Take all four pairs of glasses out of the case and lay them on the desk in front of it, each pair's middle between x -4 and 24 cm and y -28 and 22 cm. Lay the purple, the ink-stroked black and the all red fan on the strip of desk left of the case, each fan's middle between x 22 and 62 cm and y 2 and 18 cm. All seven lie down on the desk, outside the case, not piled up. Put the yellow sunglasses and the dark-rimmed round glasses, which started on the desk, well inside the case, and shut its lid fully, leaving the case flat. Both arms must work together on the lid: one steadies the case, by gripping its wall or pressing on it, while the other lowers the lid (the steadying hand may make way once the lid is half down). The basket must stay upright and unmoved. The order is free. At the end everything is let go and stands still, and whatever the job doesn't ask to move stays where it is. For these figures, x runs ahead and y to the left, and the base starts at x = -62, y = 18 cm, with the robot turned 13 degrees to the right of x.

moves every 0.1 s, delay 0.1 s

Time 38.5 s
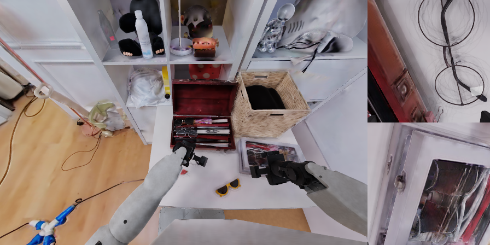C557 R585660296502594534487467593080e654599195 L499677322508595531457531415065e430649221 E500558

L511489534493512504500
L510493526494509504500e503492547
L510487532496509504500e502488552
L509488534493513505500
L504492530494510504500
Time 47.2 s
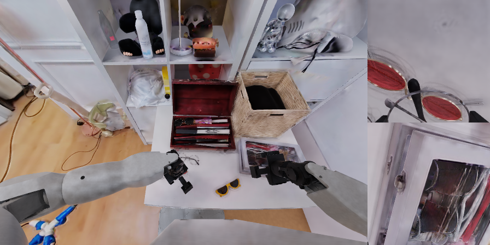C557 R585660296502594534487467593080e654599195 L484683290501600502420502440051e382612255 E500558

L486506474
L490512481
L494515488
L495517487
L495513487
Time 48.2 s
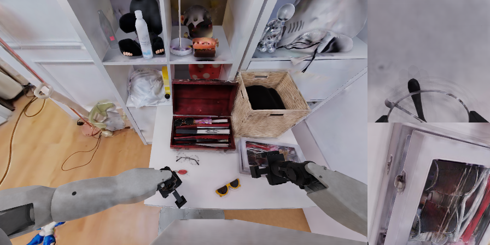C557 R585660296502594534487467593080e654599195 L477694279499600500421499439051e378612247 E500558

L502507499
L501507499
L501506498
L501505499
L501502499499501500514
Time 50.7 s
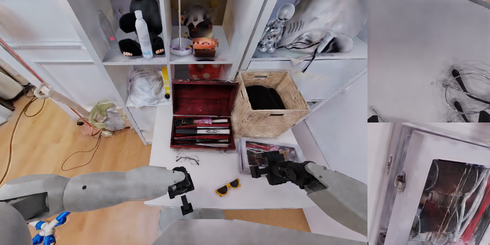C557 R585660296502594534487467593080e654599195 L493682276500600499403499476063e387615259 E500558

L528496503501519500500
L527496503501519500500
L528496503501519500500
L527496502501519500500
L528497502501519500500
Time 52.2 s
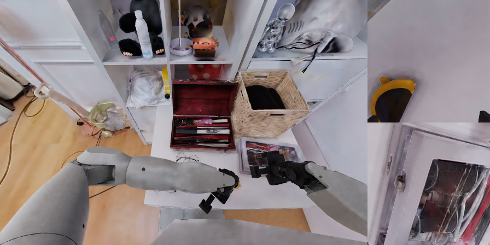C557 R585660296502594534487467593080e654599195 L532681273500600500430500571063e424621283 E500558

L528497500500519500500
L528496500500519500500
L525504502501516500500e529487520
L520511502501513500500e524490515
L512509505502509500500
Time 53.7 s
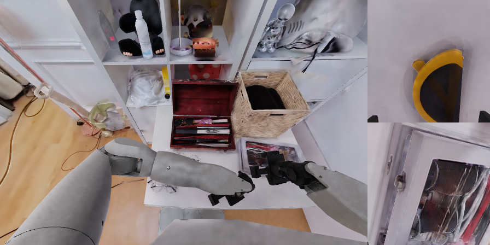C557 R585660296502594534487467593080e654599195 L545692273499600500458499591063e440620289 E500558

hold
hold
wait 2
L500501501
L500503502
L499505503
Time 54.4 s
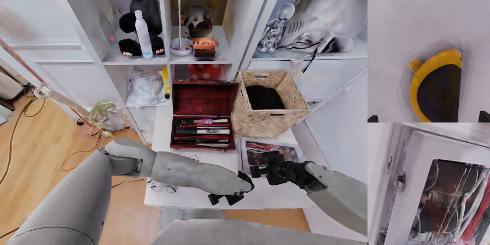C557 R585660296502594534487467593080e654599195 L545693274500600500457499590063e440621289 E500558

L499506503
L498505502
L498506502500501500500
L498506501
L498507501e501497502
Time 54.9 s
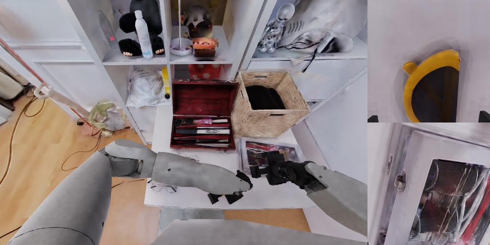C557 R585660296502594534487467593080e654599195 L546696275500600501458500591063e440621288 E500558

L498507500e502497503
L498507501
L501502504
L501502503
L501503501
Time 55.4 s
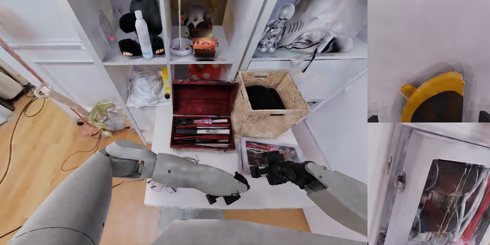C557 R585660296502594534487467593080e654599195 L544700274499600500459500591063e440622288 E500558

L500503502
L500502501
hold
hold
L501500500500500500495
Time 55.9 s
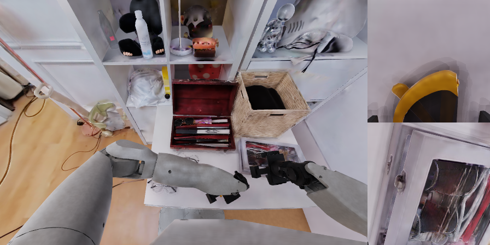C557 R585660296502594534487467593080e654599195 L544701275499600500459500591063e440622288 E500558

L500500500500500500495
L500499500500500500490
L500499499500500500490
L500499500500500500490
L500499500500500500490
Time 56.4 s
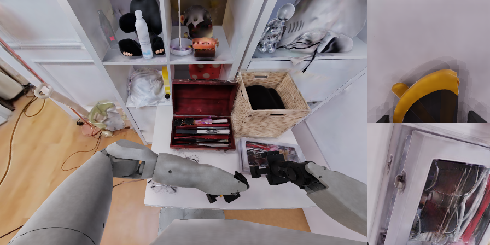C557 R585660296502594534487467593080e654599195 L545701275499600500459499591047e440622288 E500558

L500499500500500500490
L500499499500500500490
L500499500500500500490
L500499500500500500495
L499499500500500500495
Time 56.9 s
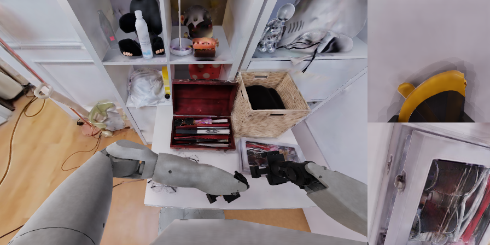C557 R585660296502594534487467593080e654599195 L545701275499600500459499591037e440622288 E500558

L500499500500500500495
L500499500500500500505
L500499500
hold
L499492500
L500485500
L500475501500498500500
L500468506501497500500
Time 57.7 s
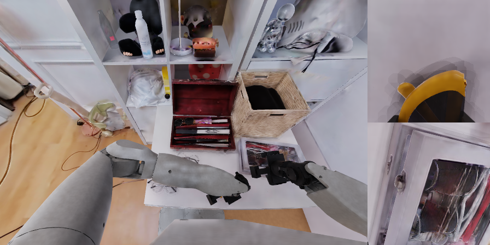C557 R585660296502594534487467593080e654599195 L544697273499600499458500591037e439621289 E500558

L496471515501490499500
L492478520501483499500
L487487521500480500500
L487492520500480501500
L488493519500480501500e485508487
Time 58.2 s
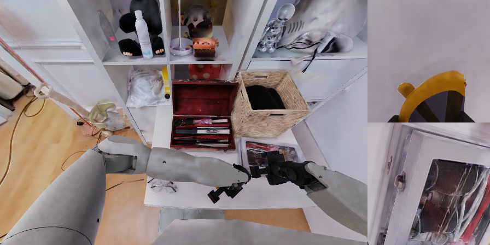C557 R585660296502594534487467593080e654599195 L541687281499600500435499576037e435619290 E500558

L490492518500480500500e486510485
L489495512499480500500
L487496511499481500500
L489492516499481500500
L489491518500480500500
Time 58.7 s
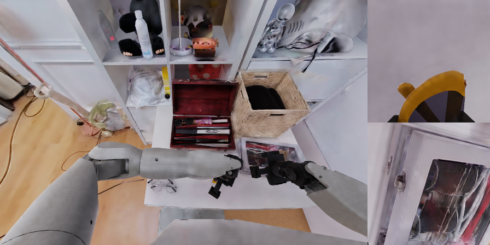C557 R585660296502594534487467593080e654599195 L537684290499600500413499548037e429621285 E500558

L489493518500480500500
L489494516499481500500
L488494515499481500500
L489493517500480500500
L488493517500480500500e491490505
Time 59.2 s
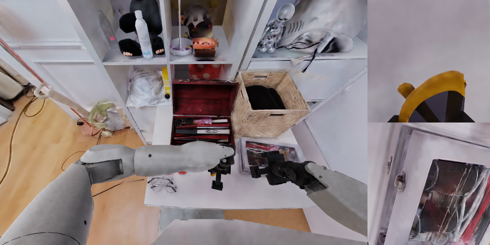C557 R585660296502594534487467593080e654599195 L532680299500600501401500515037e425621284 E500558

L489493516499480500500e491487508
L488492520500481500500
L489490525502480500500
L488494521501480500500
L489496518500481500500e492490505
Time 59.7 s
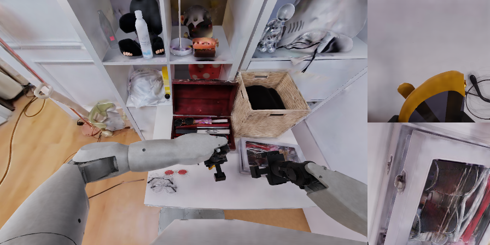C557 R585660296502594534487467593080e654599195 L528677307501600501402501479037e421619284 E500558

L489498516500480500500e491488506
L488496520501480500500
L489493525503480499500
L489496522502480499500
L489499518502481499500e492494501
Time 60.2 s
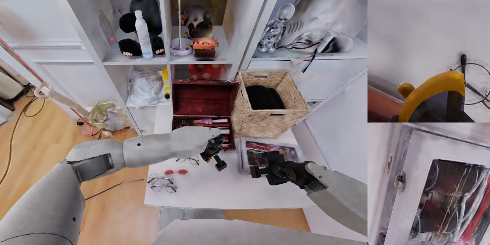C557 R585660296502594534487467593080e654599195 L523675316501600502416502446037e418617285 E500558

L489501516501481499500e492493501
L488499518501481499500
L489496523503480498500
L489497521502480498500
L488501516501480499500
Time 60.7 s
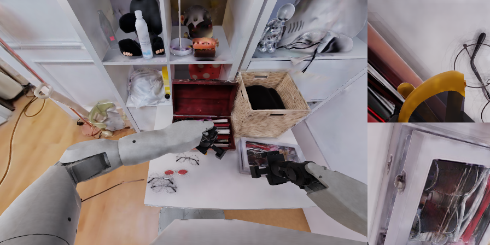C557 R585660296502594534487467593080e654599195 L518675325503600507440507420037e415617284 E500558

L489502515501480499500
L490500516501481499500
L490499518502481499500
L489499519502480499500
L489501518501480499500
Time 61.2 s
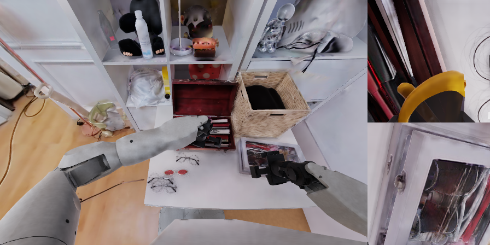C557 R585660296502594534487467593080e654599195 L513676333502600509472510405037e416620280 E500558

L489503517501480499500
L492514513497485499500e519529475
L496526504493488499500e521526478
L500531495491493500500
L502522495493497501500
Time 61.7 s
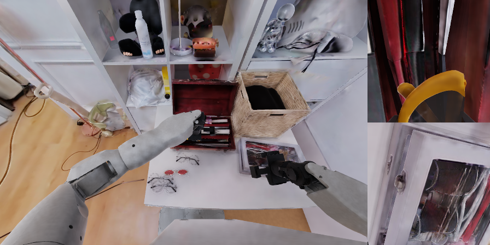C557 R585660296502594534487467593080e654599195 L508684339499600505496505400037e420627274 E500558

L502513500496499500500
L502507503498500499500e510506495
L501506501e509507494
L502508498
L501510496
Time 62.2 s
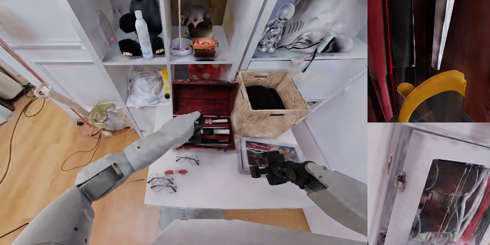C557 R585660296502594534487467593080e654599195 L509688340500600501498501400037e424630272 E500558

L501507499499501500500
L501503501
L501502502e507505494
L501503501e508506493
L502503498499500500514
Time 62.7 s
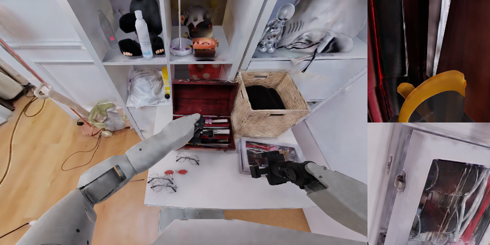C557 R585660296502594534487467593080e654599195 L508691341500600501497501400037e426632270 E500558

L502502496499500500512
L501499500500500500508
L501498501
L501498501
L501498501
